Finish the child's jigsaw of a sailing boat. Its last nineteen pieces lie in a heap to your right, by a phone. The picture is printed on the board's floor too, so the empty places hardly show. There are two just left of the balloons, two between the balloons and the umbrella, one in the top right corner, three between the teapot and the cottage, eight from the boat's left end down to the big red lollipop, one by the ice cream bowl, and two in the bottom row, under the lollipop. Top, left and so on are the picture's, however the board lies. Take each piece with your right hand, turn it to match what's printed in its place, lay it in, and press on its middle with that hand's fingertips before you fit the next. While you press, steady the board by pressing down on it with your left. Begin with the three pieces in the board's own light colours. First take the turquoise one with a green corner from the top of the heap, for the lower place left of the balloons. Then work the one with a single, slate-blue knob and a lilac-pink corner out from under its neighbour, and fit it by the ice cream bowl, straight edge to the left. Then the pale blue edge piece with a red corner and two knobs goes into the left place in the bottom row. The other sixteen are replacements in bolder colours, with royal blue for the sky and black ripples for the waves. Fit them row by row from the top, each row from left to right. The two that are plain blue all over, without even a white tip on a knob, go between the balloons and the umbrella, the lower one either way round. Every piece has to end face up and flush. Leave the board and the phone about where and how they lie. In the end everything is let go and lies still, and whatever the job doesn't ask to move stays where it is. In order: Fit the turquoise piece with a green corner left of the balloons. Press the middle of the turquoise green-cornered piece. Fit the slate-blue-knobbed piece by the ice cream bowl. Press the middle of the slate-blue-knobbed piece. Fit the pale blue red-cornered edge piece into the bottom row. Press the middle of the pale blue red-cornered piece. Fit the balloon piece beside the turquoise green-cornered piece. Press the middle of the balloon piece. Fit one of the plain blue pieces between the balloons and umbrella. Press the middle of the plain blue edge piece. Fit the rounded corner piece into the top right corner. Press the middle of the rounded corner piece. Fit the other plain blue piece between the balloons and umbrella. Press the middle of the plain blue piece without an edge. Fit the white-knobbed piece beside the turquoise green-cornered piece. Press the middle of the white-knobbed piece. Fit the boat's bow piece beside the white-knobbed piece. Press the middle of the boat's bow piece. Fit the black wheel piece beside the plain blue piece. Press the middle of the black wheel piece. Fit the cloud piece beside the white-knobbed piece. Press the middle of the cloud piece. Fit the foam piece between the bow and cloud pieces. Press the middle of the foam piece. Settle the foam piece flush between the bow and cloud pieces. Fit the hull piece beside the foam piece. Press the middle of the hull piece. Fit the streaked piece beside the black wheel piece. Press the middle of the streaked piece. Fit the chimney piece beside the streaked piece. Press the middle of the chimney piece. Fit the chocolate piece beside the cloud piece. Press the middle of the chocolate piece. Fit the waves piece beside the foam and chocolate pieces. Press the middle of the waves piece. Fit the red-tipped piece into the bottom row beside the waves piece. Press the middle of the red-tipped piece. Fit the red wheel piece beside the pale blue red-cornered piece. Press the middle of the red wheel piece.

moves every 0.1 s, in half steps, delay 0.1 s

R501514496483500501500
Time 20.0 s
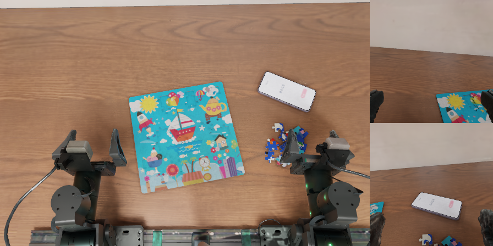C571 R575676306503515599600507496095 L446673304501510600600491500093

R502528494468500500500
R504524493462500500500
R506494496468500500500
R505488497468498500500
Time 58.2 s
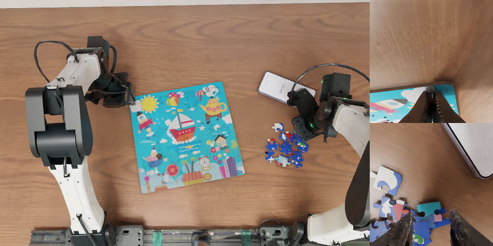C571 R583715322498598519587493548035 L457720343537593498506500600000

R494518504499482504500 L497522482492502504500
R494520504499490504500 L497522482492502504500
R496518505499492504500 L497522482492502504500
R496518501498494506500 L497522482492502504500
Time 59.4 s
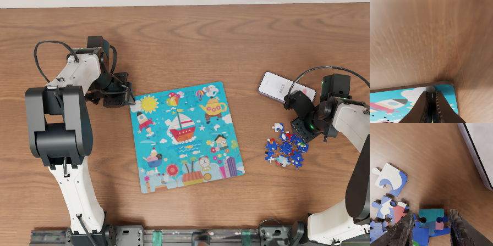C571 R582718322493598518582495557035 L457720343537593498506500600000

L497522482492502504500
L497522482492502504500
L497522482492502504500
R502506501 L497522482492502504500
R504510499501502498500 L497522482492502504500
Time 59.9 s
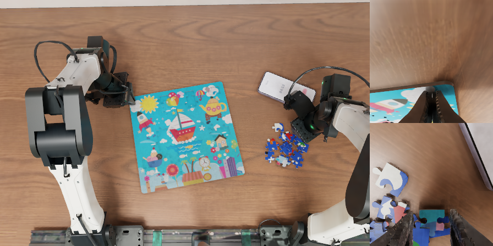C571 R582718323493598518582495557035 L457720343537593498506500600000

R504514495 L497522482492502504500
R503518491 L497522482492502504500
R500522487 L497522482492502504500
R499520483494502500500 L497522482492502504500
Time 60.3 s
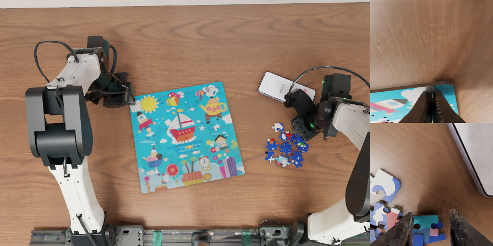C571 R583719325494598521582493557035 L457720343537593498506500600000

R498516480494502500500 L497522482492502504500
R498514480494502500500 L497522482492502504500
R498514480494502500500 L497522482492502504500
R498514480494502500500 L497522482492502504500
R498514480494502500500 L497522482492502504500
R498512480 L497522482492502504500
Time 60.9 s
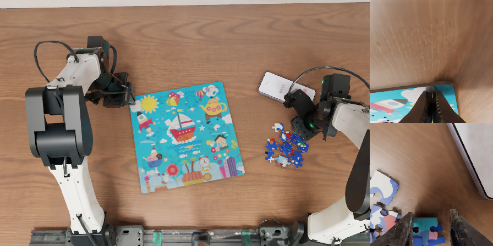C571 R583720325494598520582494557035 L457720343537593498506500600000

R499510483 L497522482492502504500
R501506490 L497522482492502504500
R502504494 L497522482492502504500
R501502496 L497522482492502504500
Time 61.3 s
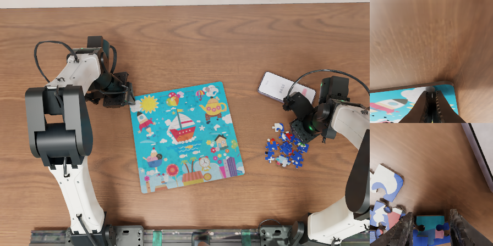C571 R582721323493598518582495557035 L457720343537593498506500600000

L497522482492502504500
L497522482492502504500
L497522482492502504500
L497522482492502504500
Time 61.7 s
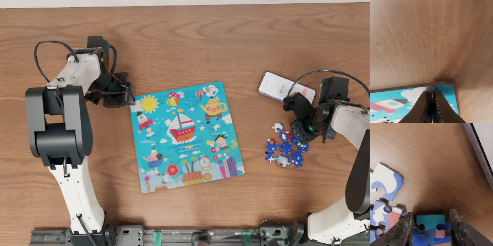C571 R583721322494598518583495556035 L457720343537593498506500600000

R500500500500500500488 L497522482492502504500
R500500500500500500488 L497522482492502504500
R500500500500500500494 L497522482492502504500
L497522482492502504500
